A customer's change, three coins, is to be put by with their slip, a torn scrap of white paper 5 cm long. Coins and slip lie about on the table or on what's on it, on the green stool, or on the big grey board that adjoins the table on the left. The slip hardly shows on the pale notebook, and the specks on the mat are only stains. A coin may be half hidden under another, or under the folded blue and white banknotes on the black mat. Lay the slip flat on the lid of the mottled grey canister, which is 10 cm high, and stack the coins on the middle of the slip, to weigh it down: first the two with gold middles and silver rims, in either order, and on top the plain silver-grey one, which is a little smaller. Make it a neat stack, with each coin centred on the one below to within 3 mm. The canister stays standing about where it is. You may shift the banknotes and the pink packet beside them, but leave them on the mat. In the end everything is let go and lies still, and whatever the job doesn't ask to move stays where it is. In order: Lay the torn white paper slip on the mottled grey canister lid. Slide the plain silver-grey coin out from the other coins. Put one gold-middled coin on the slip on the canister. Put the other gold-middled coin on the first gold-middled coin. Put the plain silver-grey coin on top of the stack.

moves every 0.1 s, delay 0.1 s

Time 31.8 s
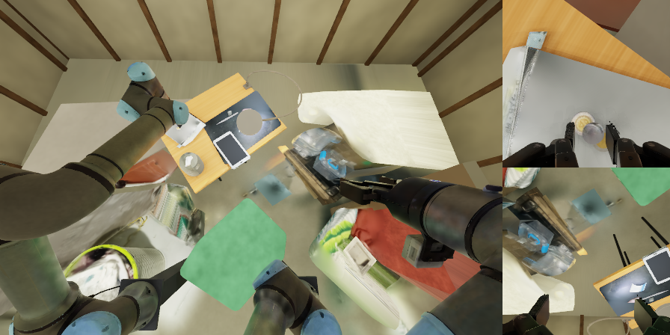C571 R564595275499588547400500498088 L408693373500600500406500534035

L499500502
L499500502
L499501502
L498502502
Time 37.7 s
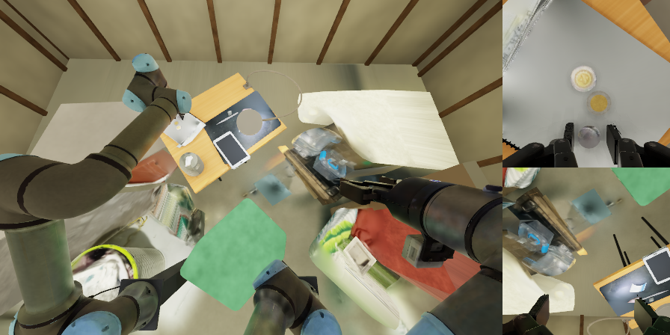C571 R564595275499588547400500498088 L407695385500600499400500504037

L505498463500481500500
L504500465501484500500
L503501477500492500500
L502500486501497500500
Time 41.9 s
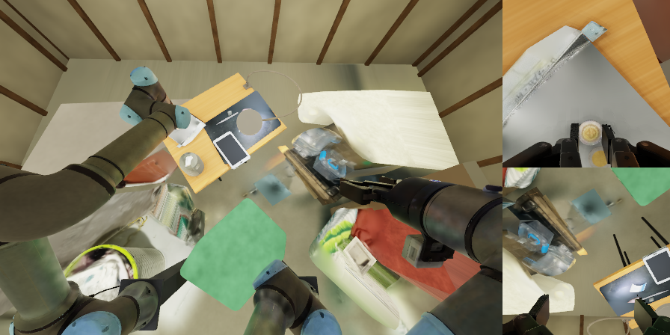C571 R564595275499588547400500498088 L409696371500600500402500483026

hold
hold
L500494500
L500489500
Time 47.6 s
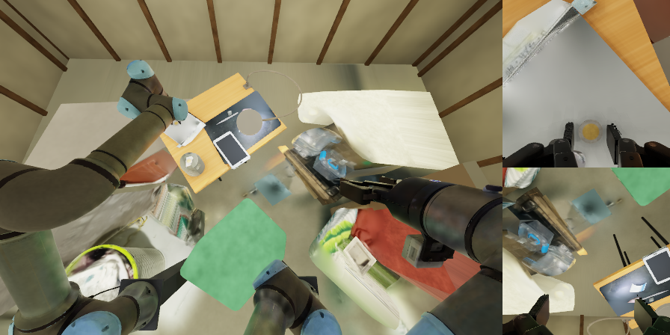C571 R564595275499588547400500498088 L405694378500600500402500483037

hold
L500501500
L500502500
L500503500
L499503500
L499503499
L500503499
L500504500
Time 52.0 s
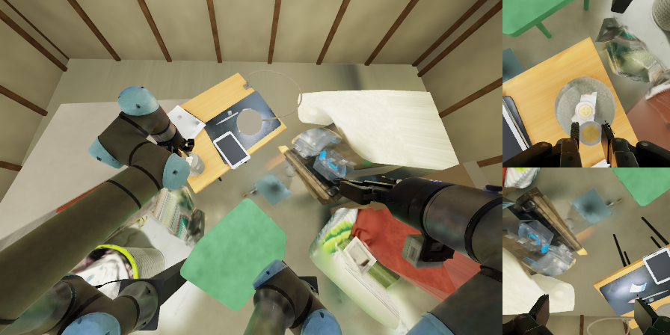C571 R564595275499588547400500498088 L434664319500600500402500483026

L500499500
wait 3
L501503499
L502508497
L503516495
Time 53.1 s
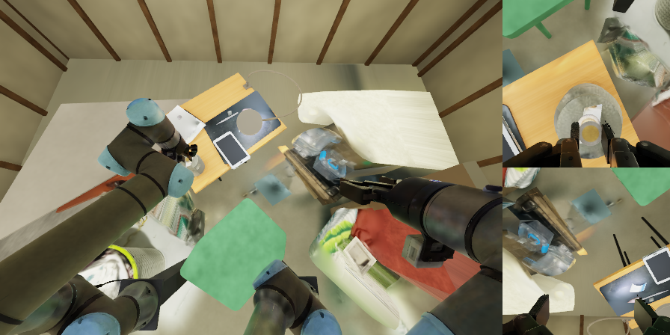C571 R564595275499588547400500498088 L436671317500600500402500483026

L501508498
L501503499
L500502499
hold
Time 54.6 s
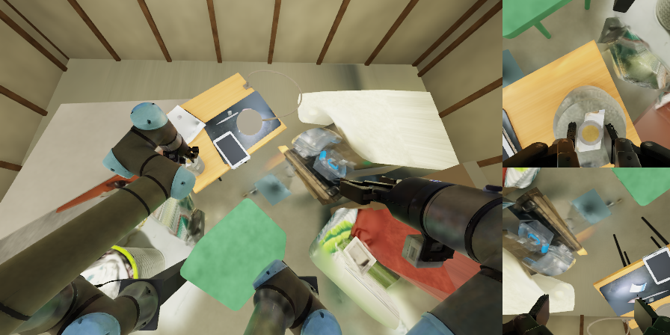C571 R564595275499588547400500498088 L436673316500600500402500483035

L499494501
L499489502
L490489525
L481494547
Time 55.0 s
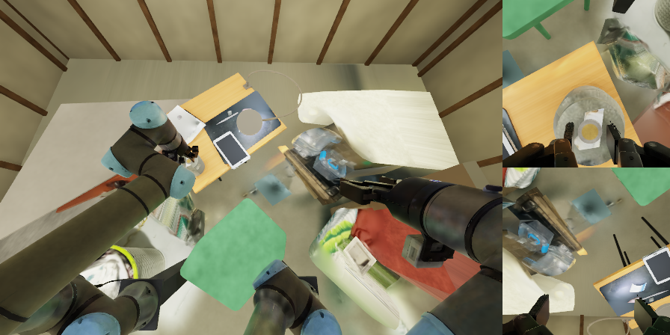C571 R564595275499588547400500498088 L436671317500600500401499483037

L473504564
L473510564
L472514564
L473516564
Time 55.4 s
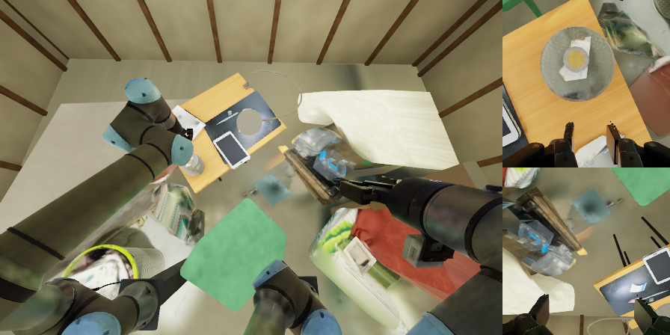C571 R564595275499588547400500498088 L428673338500600500402500483037

L473516564
L473517564
L472516564
L472517563
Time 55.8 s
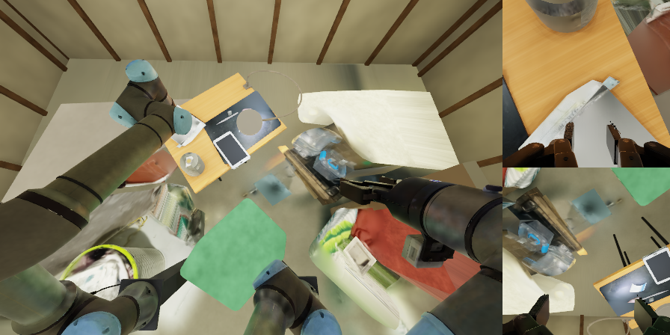C571 R564595275499588547400500498088 L418679361500600500402500483037

L473520562
L474524560
L482527541
L490527523
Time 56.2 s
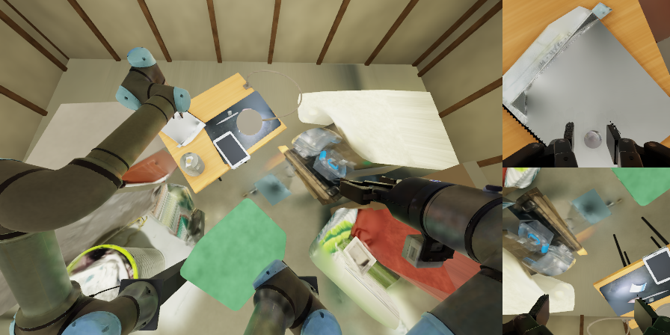C571 R564595275499588547400500498088 L410687383500600500402500483037

L497521506
L498514504
L498506501
L498502500
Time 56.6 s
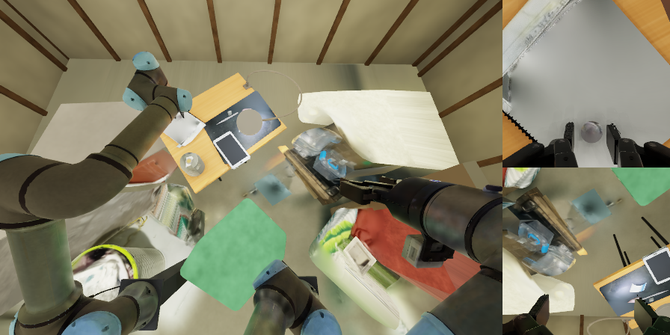C571 R564595275499588547400500498088 L408694387500600500402500483037

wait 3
L499501500
L499502500
L499503501
L499503500
L499503500
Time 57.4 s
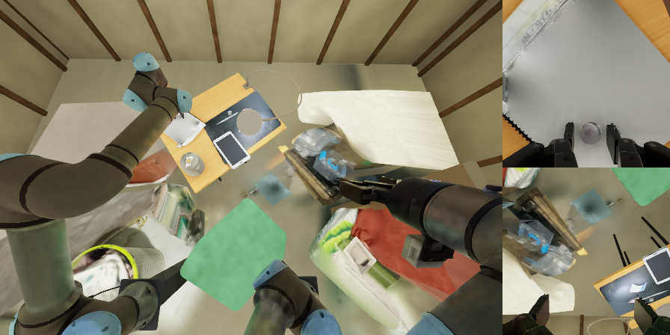C571 R564595275499588547400500498088 L408695387500600500402500483037

L500501501
L500502501
L500502501
L500500500
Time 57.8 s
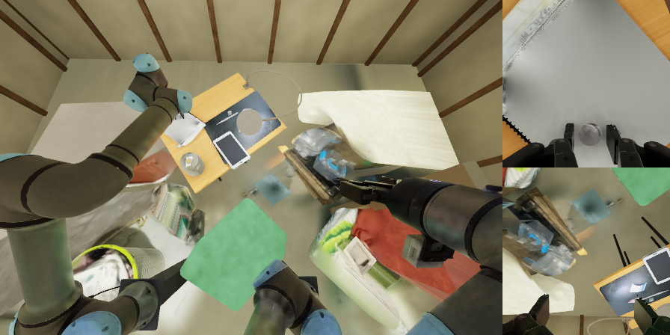C571 R564595275499588547400500498088 L408695387500600500402500483037

hold
hold
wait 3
L500499500500500500463
L500499500500500500463
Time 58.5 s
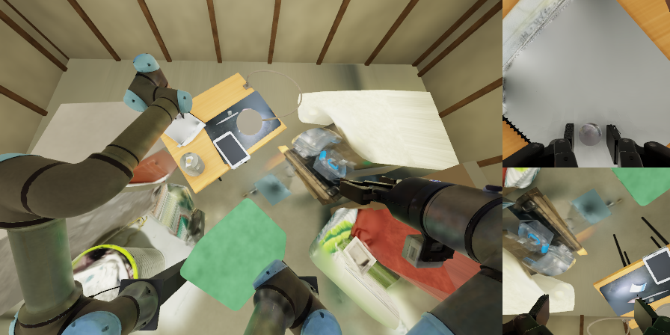C571 R564595275499588547400500498088 L408695387500600500402500483036

L500499500500500500464
L499500500500500500477
L500500500500500500477
L500500500500500500477
L500494500
L500489500
L508475482
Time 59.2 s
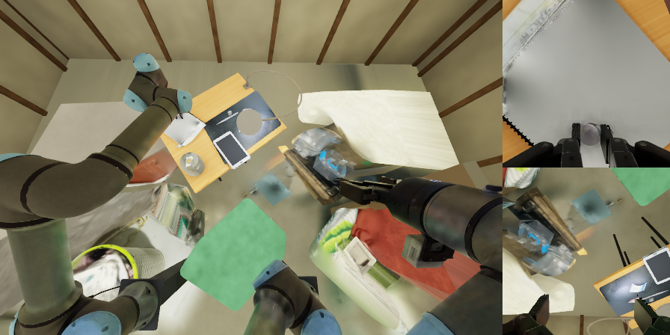C571 R564595275499588547400500498088 L408695386500600499402500483024

L516465465
L525462444
L528465439
L530467434
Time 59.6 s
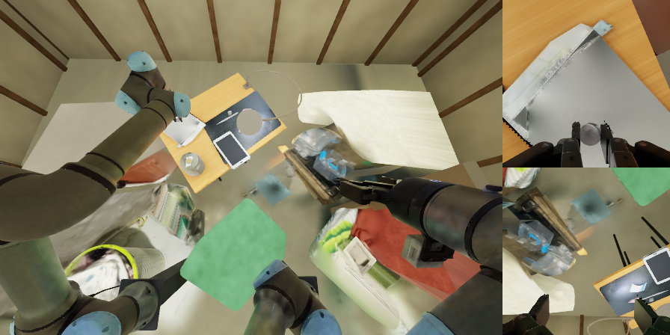C571 R564595275499588547400500498088 L413684373500600499402500483024

L530467435
L530468435
L529469435
L530471434
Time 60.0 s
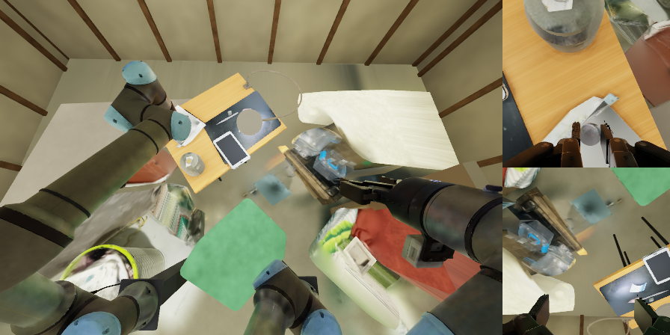C571 R564595275499588547400500498088 L423673349500600499402500483024

L530473433
L527480441
L522486451
L515493469
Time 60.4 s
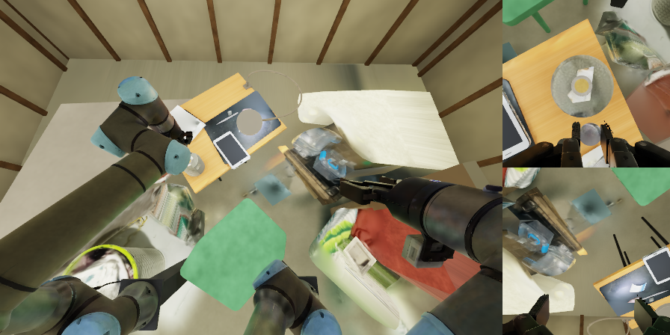C571 R564595275499588547400500498088 L432664327500600500402500483024

L511496479
L505499491
L503499496
hold
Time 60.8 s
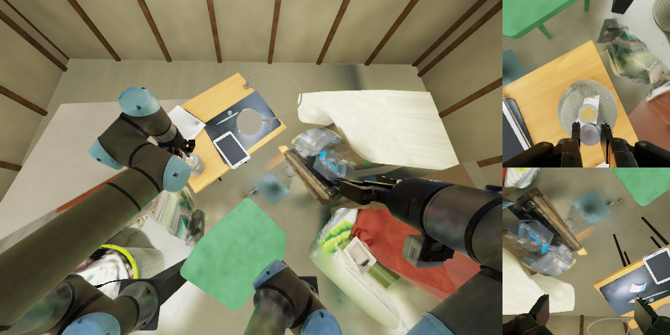C571 R564595275499588547400500498088 L435663318500600500402500483024

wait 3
L502503499
L502508498
L502516495
L501522493
L501522493
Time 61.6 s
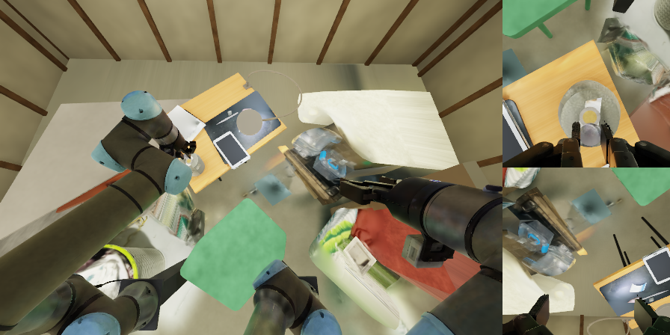C571 R564595275499588547400500498088 L436666317500600500402500483024

L501519495
L501512498
L500508499
L500504499
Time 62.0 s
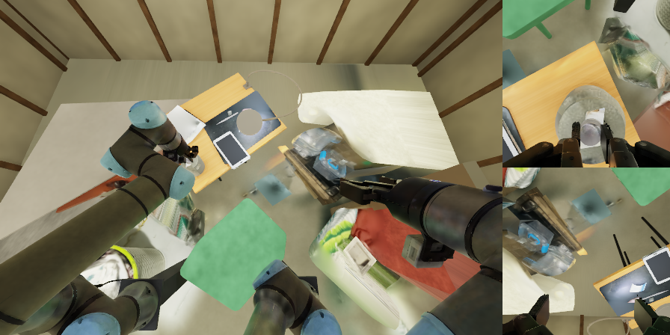C571 R564595275499588547400500498088 L436671316500600500402500483024

L500503499
L500502499
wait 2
L499502499
L499503499
L499502499500500500514
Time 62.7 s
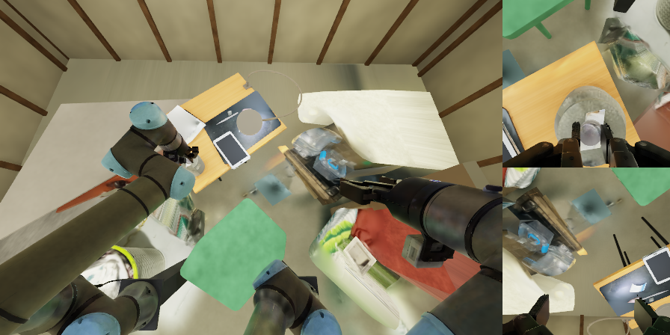C571 R564595275499588547400500498088 L436672316500600500402500483024

L500501500500500500511
L500500500500500500511
L500499500
L500493500
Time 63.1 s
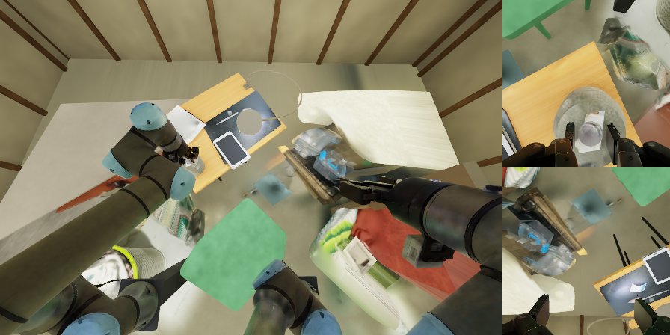C571 R564595275499588547400500498088 L436673316500600500402500483036

L500487500
L501471499500500500516
L501460497500500500516
L502456495500500500530
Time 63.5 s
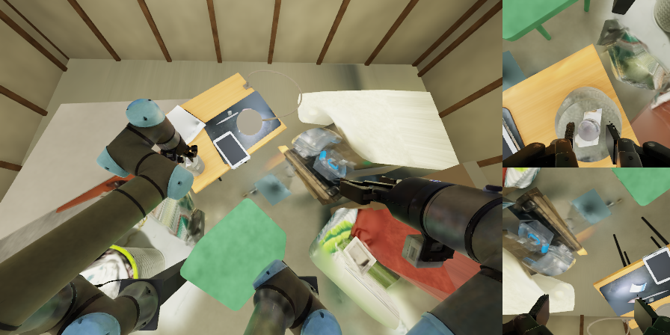C571 R564595275499588547400500498088 L436669315500600500402499483035

L501460495500500500517
L501471496500500500519
L501479498501500500506
L501491499
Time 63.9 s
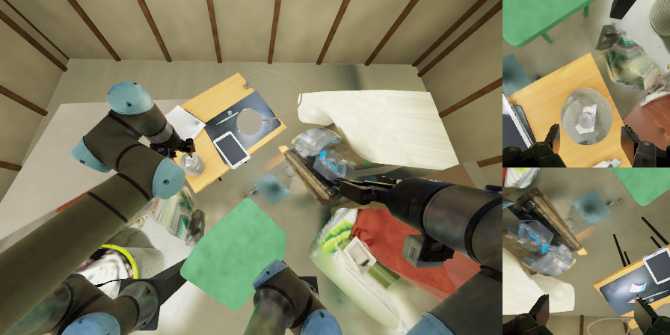C571 R564595275499588547400500498088 L436654313499600499402499483068

L501495500
hold
hold
hold
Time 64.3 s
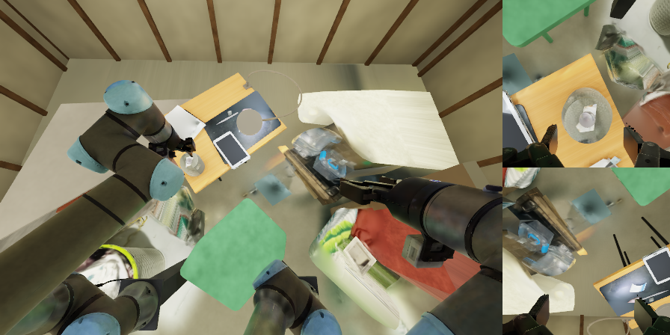C571 R564595275499588547400500498088 L437653313499600500402499483071

hold
hold
hold
hold
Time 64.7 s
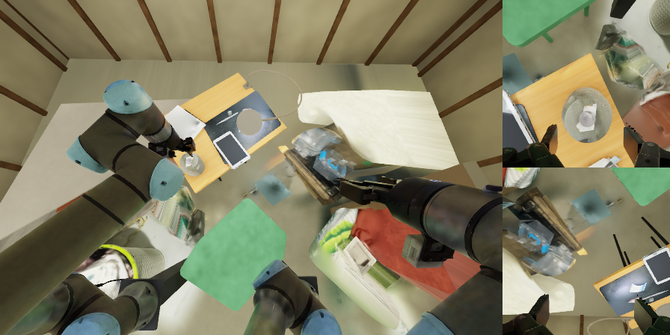C571 R564595275499588547400500498088 L437653313499600500402499483071

hold
hold
hold
hold
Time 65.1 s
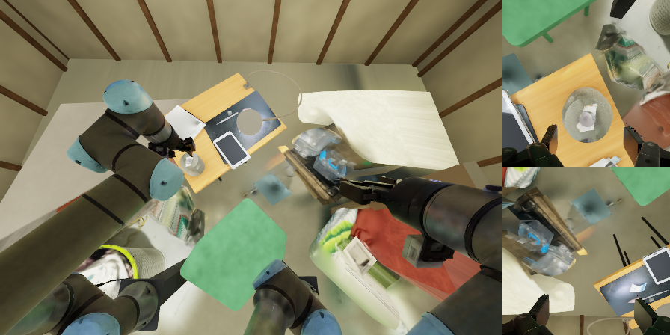C571 R564595275499588547400500498088 L437653313499600500402499483071

hold
hold
hold
hold
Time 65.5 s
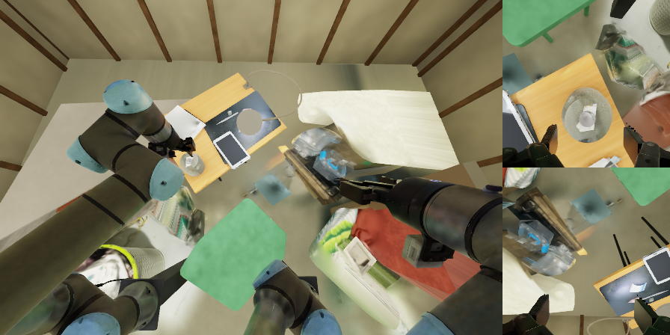C571 R564595275499588547400500498088 L437653313499600500402499483071

done
